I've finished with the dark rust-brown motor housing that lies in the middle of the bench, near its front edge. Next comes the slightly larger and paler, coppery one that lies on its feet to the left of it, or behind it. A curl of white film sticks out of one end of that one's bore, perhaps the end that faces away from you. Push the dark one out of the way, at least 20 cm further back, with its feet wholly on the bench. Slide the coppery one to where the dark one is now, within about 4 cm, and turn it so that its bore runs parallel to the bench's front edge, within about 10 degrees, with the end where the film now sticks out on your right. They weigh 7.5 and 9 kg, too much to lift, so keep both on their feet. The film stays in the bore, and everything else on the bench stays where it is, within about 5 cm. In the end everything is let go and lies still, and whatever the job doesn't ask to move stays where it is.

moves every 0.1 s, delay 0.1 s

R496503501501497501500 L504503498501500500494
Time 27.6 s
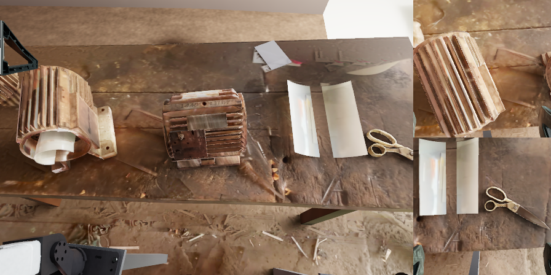C563 R593566299503589545600501492098 L419563318507587549599498490098

R492506501502495502500 L508507497502499500494
R484513502504489505490 L515511493505498500484
R476516503507483507490 L520511488509496500487
R469517502510479509488 L523513484510495500480
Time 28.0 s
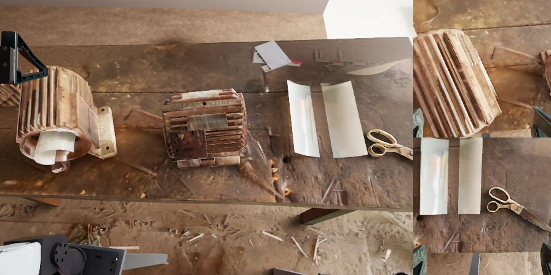C563 R592570300499589545600503497091 L423568317508587550599498488083

R465518502510476510492 L523515484510493500485
R462518502510475510489 L522518486509492500478
R462518503511474511492 L521520487509490500485
R461518502511474511489 L519520487509489500479
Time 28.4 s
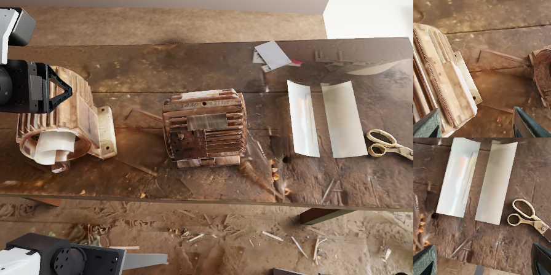C563 R584578302482585550598510518076 L434575312508581558599500487054

R460517501511473511492 L517519488510489500485
R460516501511473511489 L516517489510488500479
R460516501512473512492 L516517490511488500485
R460516500512474512488 L516516492512487500480
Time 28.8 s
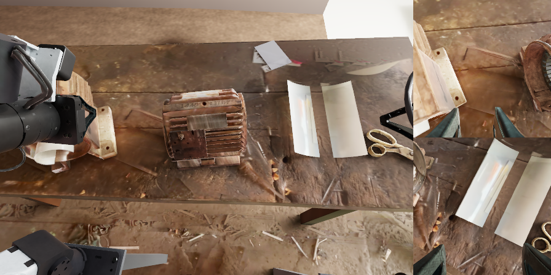C563 R574586303463578551590516541062 L444584307506577564599502489025

R460516500512474512492 L515516492512487499487
R461516499511474512493 L515515493513486499487
R462517500510473512500 L515514493514487498493
R462519499510473512500 L517515494514487498500
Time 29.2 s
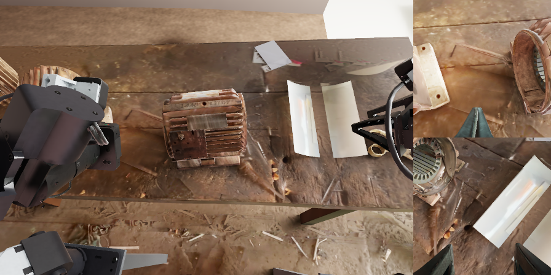C563 R564593305444568547575518563050 L453592302502571571600504492000

R462519499510474513500 L517515494514487498500
R463518498510474513500 L519515495514488498500
R463518498510474513500 L519514495515488497500
R464518498511475513500 L520514495515489496500
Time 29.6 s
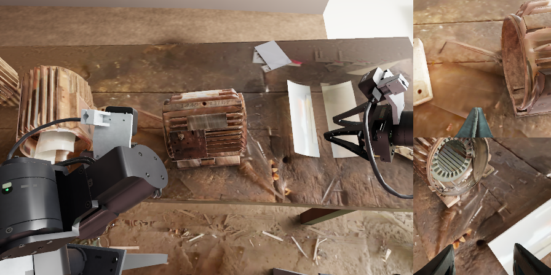C563 R554601306428559536555518581049 L462601298497564577600508498000

R465517497511475513500 L522514494515490495500
R466517496510475513500 L523514494515490495500
R466516497511475514500 L524514493515491495500
R467514500513476514500 L526512493515492493500
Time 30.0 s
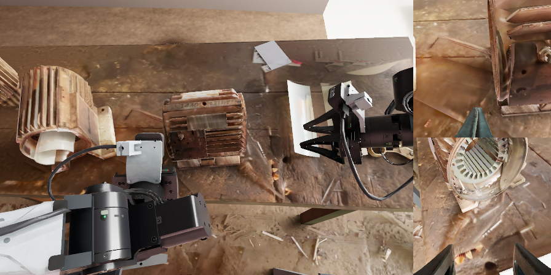C563 R544610306415550519532518593049 L470610294491556583599511504000

R468510504515476514500 L531508493515493491500
R470507505516477514500 L533505494515493490500
R472507505515478514500 L533506494514494490500
R477503504514483512500 L528502496513495489500
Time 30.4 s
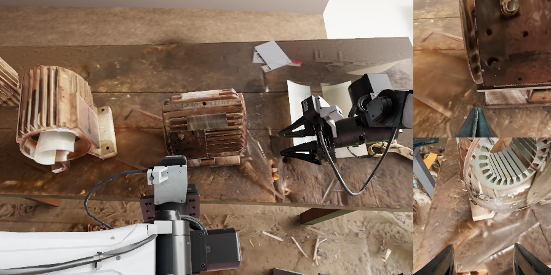C563 R535618306409540500506514599049 L477617290485546587599512510000

R482500505514487511500 L523499498511497490500
R489494503510493509500 L516494501508498490500
R493493503507496507500 L512492502506499492500
R496493502504499506500 L510491502504500495500
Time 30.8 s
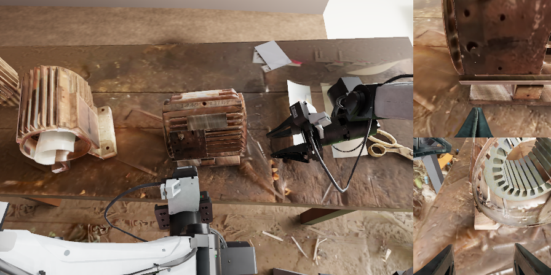C563 R531621307407535492493504600049 L481620289484541590599507514000

R496493502502499505500 L510492502504500496500
R496494502501500505500 L509492501504501497500
R496494502501500505500 L508493501503501497500
R497495501500500504500 L507494501503501498500
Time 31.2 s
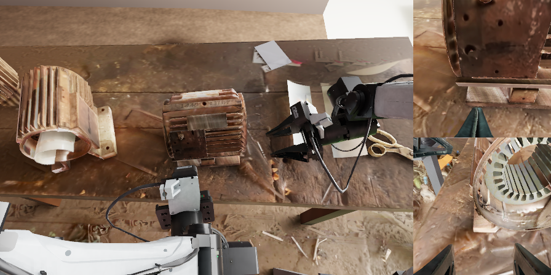C563 R530620307406534492492502600049 L482619289485540591599504515000

R498497501 L505496501
L503498501
hold
hold
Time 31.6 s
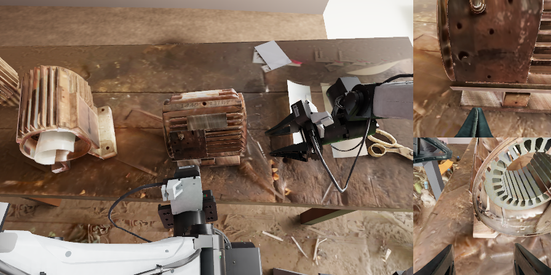C563 R529619307405531492492502600049 L484618289486538592599502514000

hold
hold
R496501502499501499500
R492501504499502499500
R483500499496503499500
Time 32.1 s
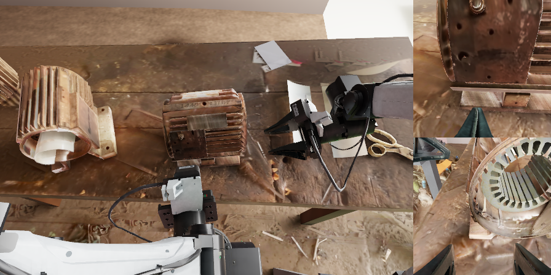C563 R529619309405531493492498600049 L484618289486538592599502514000

R478500491492504499500
R475496484489503499500
R475493484489503499500
R477496487490503498500 L500500509499502502500
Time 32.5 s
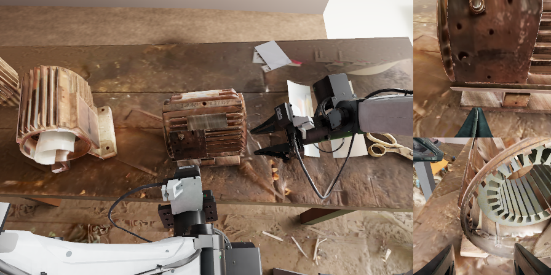C563 R521620309405530494492494599049 L484618289486538592599502514000

R479500488490504497500 L500499519499505503500
R482502490491504497500 L491497522499505506500
R484502491491504496500 L481493523499504510500
R488502492493503496500 L482494517499503510500
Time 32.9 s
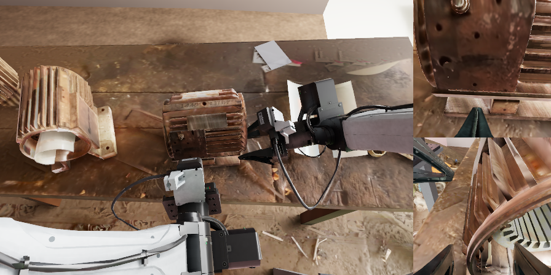C563 R512621306404528492491496599049 L486619294491539592599496511000

R491502493495503497500 L484496513499502509500
R495501495496503497500 L486498510499501507500
R498502495496503497500 L487499509499500504500
R500501496497502497500 L487499508
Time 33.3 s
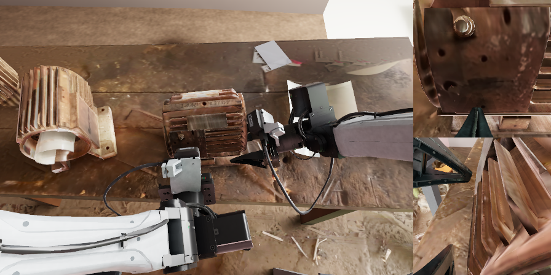C563 R508621304405529491490500600049 L484618298491539592600501510000

R501501497499502498500 L487499507
R502501498499502498460 L489499505
R502501498499502498460 L490499503
R502501497499502498474 L490499503
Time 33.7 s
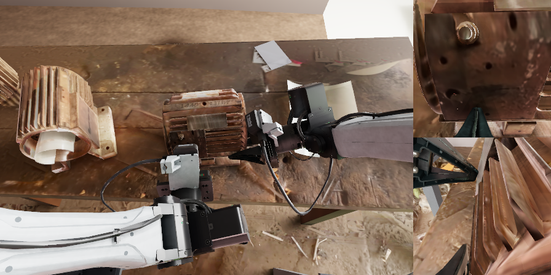C563 R507621304405529491490500600021 L483618299491539592600502509000

R502501497497503498485 L490499504
R502501498496503498486 L490499504
R502501498495503497486 L490499503
R502494508500504498490 L489498505501496500500
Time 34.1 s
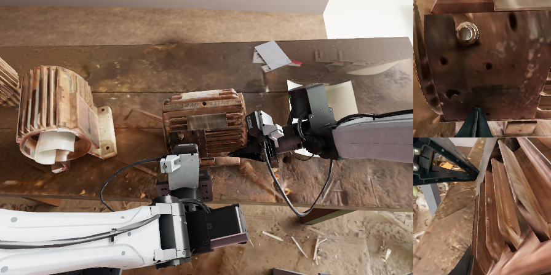C563 R507621304405529491490497599015 L483618299492540591600502508000

R501487518505505498490 L489496506503495501500
R501481525508506499490 L488495509504494501500
R500475532511507499490 L488493511505494500500
R499471536513507499490 L488492513506494500500
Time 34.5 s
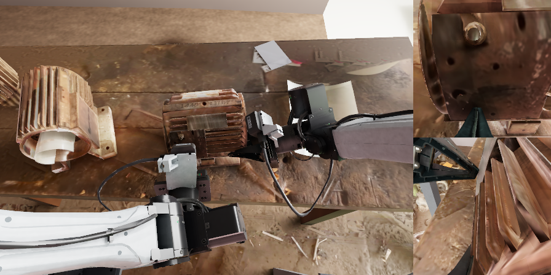C563 R507621304405529491490498600015 L482618299491540591600503509000

R499467540515508500490 L487492515506493501500
R498465544516508500490 L485492518506493501500
R498464548517509500490 L485491520506493501500
R497464549517508501490 L484491521506493502500
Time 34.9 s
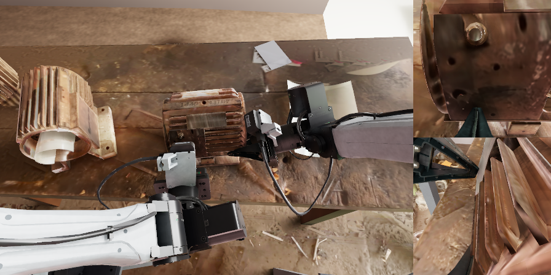C563 R507621305405531493492499600015 L482618300490540591600502510000

R497464550517507502490 L484492521505493503500
R496464551518506502490 L484492522504494503500
R495465553518505503490 L483492523504494503500
R494465554519504503490 L483493524504494503500
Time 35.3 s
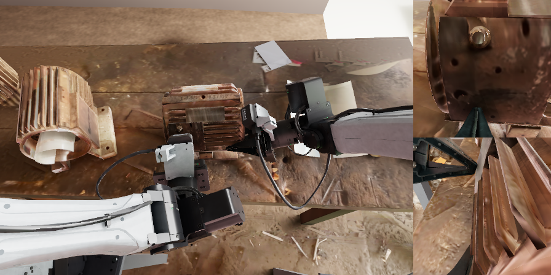C563 R506621308406534496496501600016 L481618305489539591599500512000

R493465555519504504490 L482494524503494504500
R493466555519503504490 L482494523502494504500
R493466554519503504490 L482495523502495503500
R493466554519503504490 L483496522502495503500
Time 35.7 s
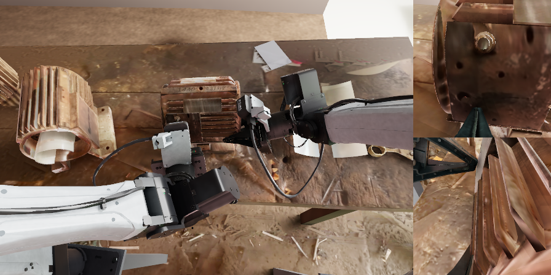C563 R504621314406535497497501600016 L478617311486538592599500515000

R493466554519503504490 L483497521501496503500
R493467554518504504490 L484497521500496503500
R493467554518504503490 L485498521500496503500
R493467554518504503490 L485499521500497503500
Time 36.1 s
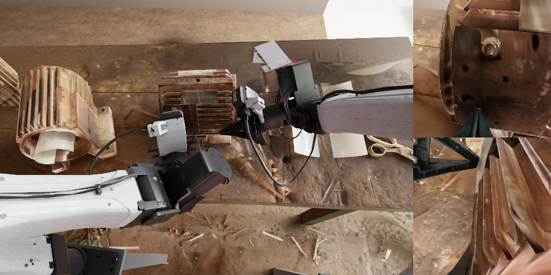C563 R502621319406535497497501600016 L476616317484537592598499518000

R493467554518505503490 L486499520499497502500
R493468554518505503490 L487501520499497503500
R493468553518505503490 L488501520499498502500
R493468554518505503490 L489501520
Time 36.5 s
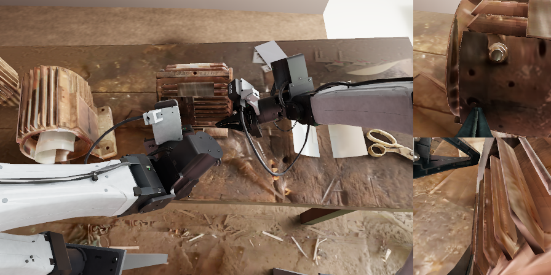C563 R500621324406535498498501600016 L473615322482537591598499520000

R493468554518505503490 L490503520498498502500
R493469554518506503490 L491504520498498502500
R493469554518506502490 L492504520
R493470554517507502490 L494504521
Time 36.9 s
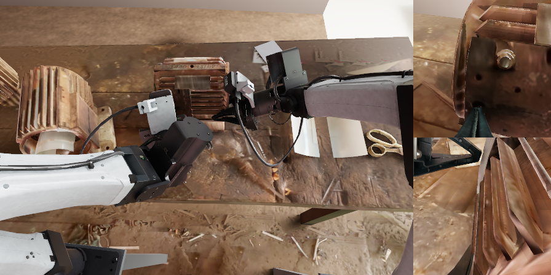C563 R498621329406534498499501600015 L470615328480536591597499522000

R493470555518507501490 L495504522
R493470555518508501490 L496504522
R493471555518508501490 L497504522498501500500
R493471555518508501490 L499504522
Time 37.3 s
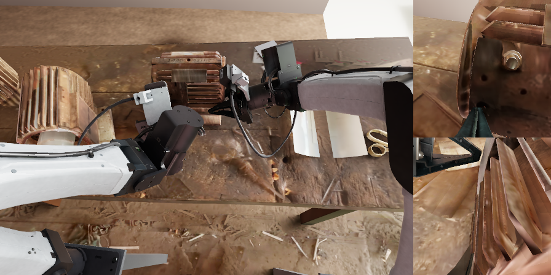C563 R496621333406534499500502600015 L467615332478536591597499524000

R493471555518509501490 L500503523
R493472555518510501490 L501502524
R494472555517510500490 L502502524498502499500
R494473556517510500490 L502501525499502498500
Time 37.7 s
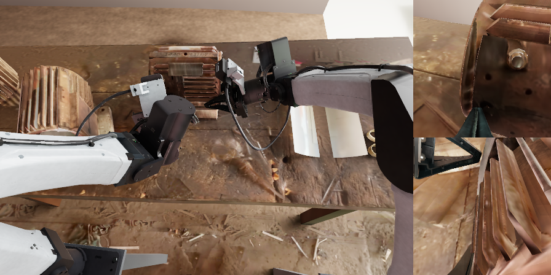C563 R493621339406534501501502600015 L464615338476536590597500525000

R494473556517511500490 L503501525499503498500
R494474555517511500490 L503501524499504498500
R494474554517512500490 L504501524499504498500
R494474554517512500490 L504501525499504498500
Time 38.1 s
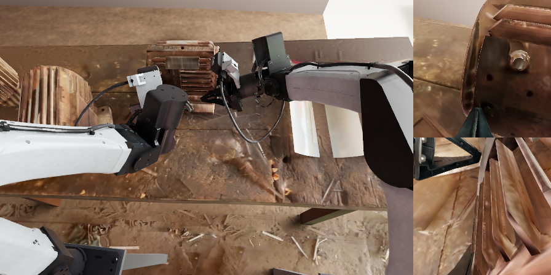C563 R491620343406533502503503600015 L461615343475536590596500527000

R493475554517513500490 L505501525499504498500
R500500500500500500490 L500500500500500500500
R500500500500500500490 L500500500
R502499498 L503500497
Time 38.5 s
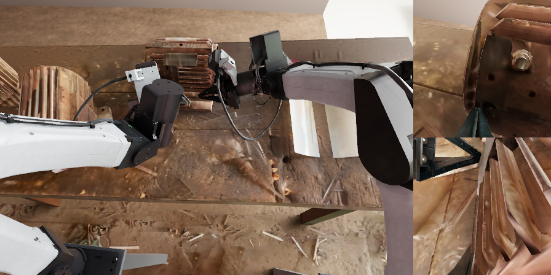C563 R490621346406533504505503600015 L460615346474536590596501527000

R503500500 L503500497
R502495510505503499490 L504498500
R501489521508505498490 L504496502501501498500
R502484528511508498490 L505494504502501497500
R502478534514509498490 L506493506502502496500
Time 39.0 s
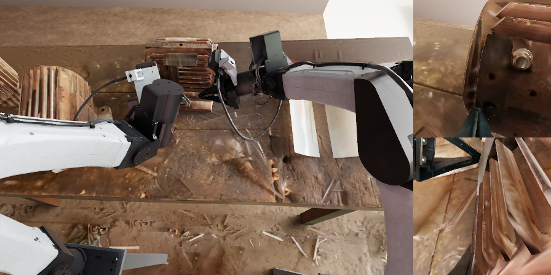C563 R490621346406533504505503600015 L460615346474536589596502527000

R502475538515511497490 L506492508502502496500
R502472542517512497490 L506491510502502496500
R502470545517514497490 L506490512503503496500
R501469549518515497490 L506490514503503495500
R500469550518515497490 L505490517503504495500
R498470550518515497490 L506491518502504496500
R497470551518515498490 L506492519502505496500
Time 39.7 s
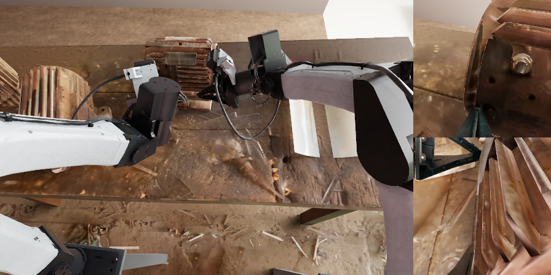C563 R489620346406534506507504600015 L459615347475536590596500527000

R497470552518515498490 L507492520502505496500
R496471553518516498490 L507493522502506497500
R495471554518516499490 L507494523501507497500
R494472555518517499490 L510498520500508498500
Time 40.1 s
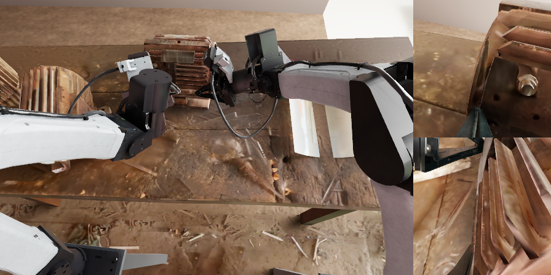C563 R488620348407535507510504599016 L456613352476534591596498527000

R493472556517518499490 L510500520500508498500
R493473555517518499490 L511500520500509498500
R493473554517518499490 L512500519500510498500
R492474552516519500490 L513500519499511498500
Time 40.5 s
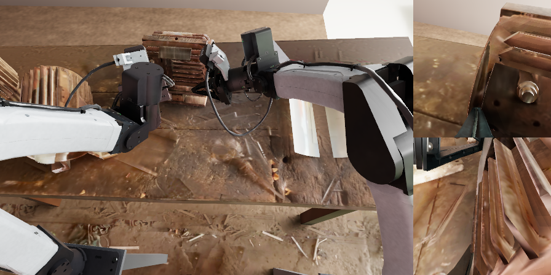C563 R485620351407535511513504599016 L454612356477534591597498525000

R491474551516519500490 L514501520499511498500
R490475549515518500490 L515500520500511498500
R489476546515518500490 L515500519500512498500
R488477543515516500490 L516500518500513498500
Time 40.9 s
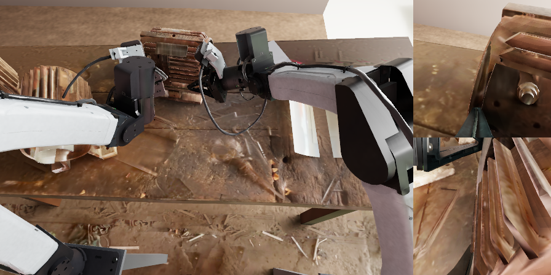C563 R483620353408535516518505598016 L452612360479534592597499523000

R500500500500500500490 L500500500500500500500
R500500500500500500490 L500500500500500500500
L502500499
L504501499
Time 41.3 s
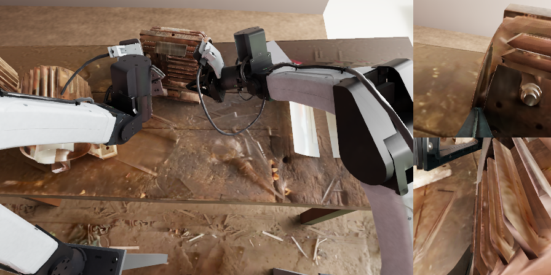C563 R482620353408535517520505598016 L451612361479533592597500522000

L505501499
L505501499
R498495508504502499490 L506499501500502499500
R494491515506504499490 L508497503501503498500
R493487519508506499490 L509495505501503497500
R492483523510507499490 L510494507502504497500
R491480526511508499490 L511492508502504496500
R490478528512510499490 L511491509503505496500
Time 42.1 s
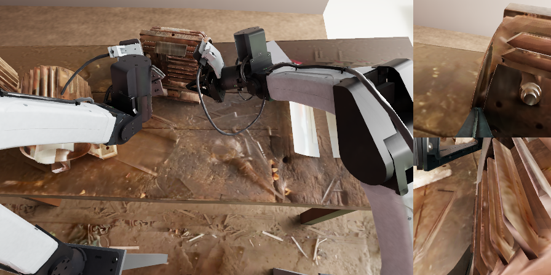C563 R482620353408536517520505598016 L451612361479534592598500522000

R489477530513511499490 L510491511503504496500
R488475532513512499490 L509490512503504497500
R487476532513513499490 L509490514503505497500
R485476533513513500490 L508490516503505497500
R484476533513514500490 L508491517503505497500
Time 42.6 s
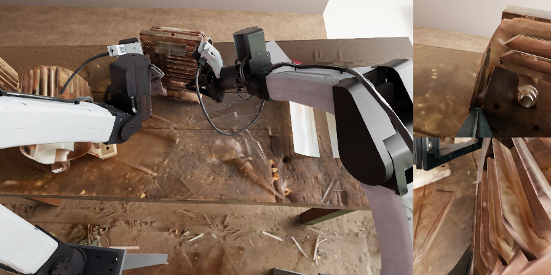C563 R481620354408536518521505598016 L450612361480533592598500521000

R484476533512514500490 L509493517502506497500
R483477532512514500490 L510495517502507497500
R482477532512514501490 L511497518501508498500
R481477531512514501490 L511498518501508498500
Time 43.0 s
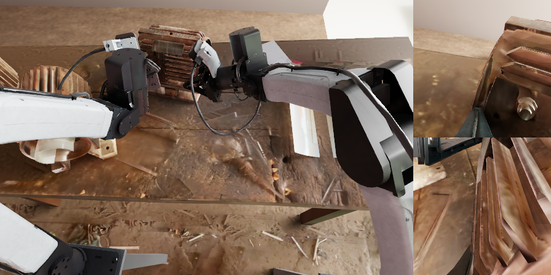C563 R479620355409537521525506597016 L449610364480532593598498522000

R481478530512514502490 L512498518501509498500
R481478528512513502490 L514499517501509498500
R481479526511512502490 L515500517500509498500
R481479524511510502490 L516500515500509497500
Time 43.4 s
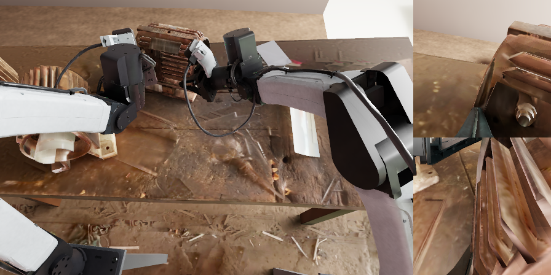C563 R477620356411537526531507595016 L447610367480531593598499522000

R482479522512509502490 L517500514500510497500
R482480521512508502490 L518501513500510497500
R483480520512507502490 L519502512500510497500
R487485517510505501490 L516505509499508498500
